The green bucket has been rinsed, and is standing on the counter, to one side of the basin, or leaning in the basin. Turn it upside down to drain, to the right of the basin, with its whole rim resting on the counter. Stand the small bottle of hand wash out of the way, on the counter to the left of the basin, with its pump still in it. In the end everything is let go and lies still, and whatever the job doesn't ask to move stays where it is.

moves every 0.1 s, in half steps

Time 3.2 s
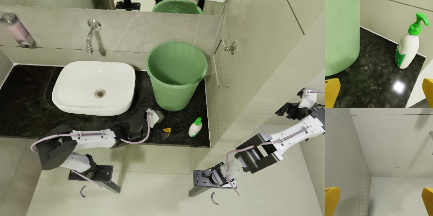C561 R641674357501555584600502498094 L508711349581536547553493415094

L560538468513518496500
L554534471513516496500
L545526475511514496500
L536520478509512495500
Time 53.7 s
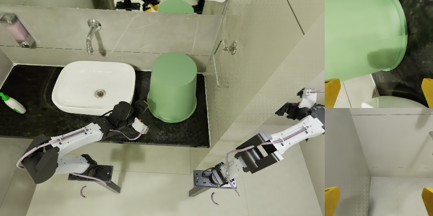C561 R641675357501555584600502498094 L481713362557557558459582460093

L498504500
L496504499
L498504500
L498504500
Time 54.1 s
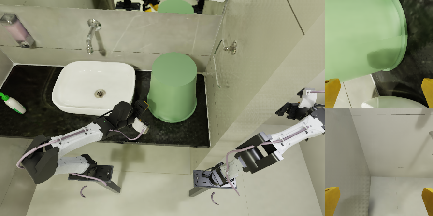C561 R641675357501555584600502498094 L481713362557557558459582460093

L498504500
L498504500
L498504500
L498504498
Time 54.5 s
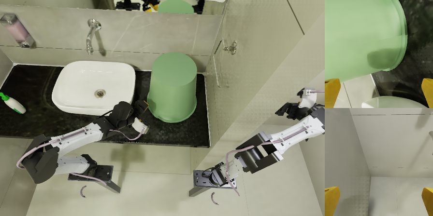C561 R641675357501555584600502498094 L481713362557557558459582460093

L498504498
L498504498
L498504500
L498504500
